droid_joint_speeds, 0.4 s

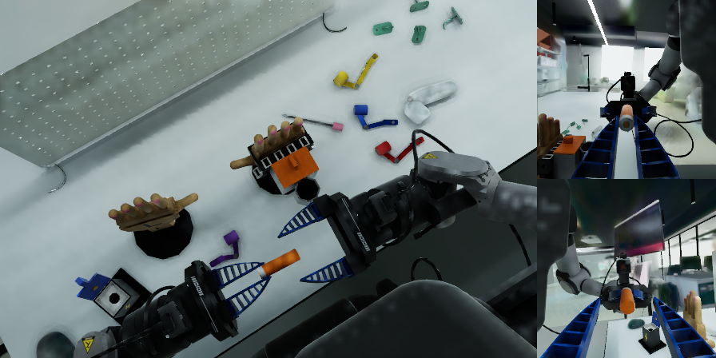R joints -1 -53 40 -100 13 -66 -44, 200 -46 287, 10 94 34, 99 -8 -6, 67. L joints 0 40 -26 -102 -36 -70 19, 205 14 289, -6 -95 29, -99 8 7, 18. Camera 189 9 1055, 17 -10 -98, -53 -85 0

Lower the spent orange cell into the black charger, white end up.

[0.03, -0.10, -0.07, 0.12, -0.06, -0.20, 0.00, 0.34, 0.04, 0.08, 0.03, -0.06, -0.01, 0.06, -0.04, 0.95]
